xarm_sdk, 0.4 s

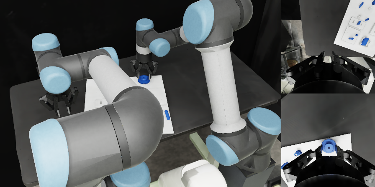R 589 -65 37, 0 0 -100, -52 -85 0, 46. L 342 371 209, -1 0 -100, 0 -100 0, 27. Camera -441 413 974, 67 -30 -68, -41 -91 0
right.set_servo_cartesian([589.4, -64.5, 36.9, -179.8, 0.1, -31.3])
right.set_gripper_position(461)
left.set_servo_cartesian([341.7, 370.6, 209.1, -180.0, 0.3, 0.0])
left.set_gripper_position(267)

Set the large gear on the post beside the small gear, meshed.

right.set_servo_cartesian([589.4, -64.7, 36.5, -180.1, 0.1, -31.3])
right.set_gripper_position(0)
left.set_gripper_position(271)
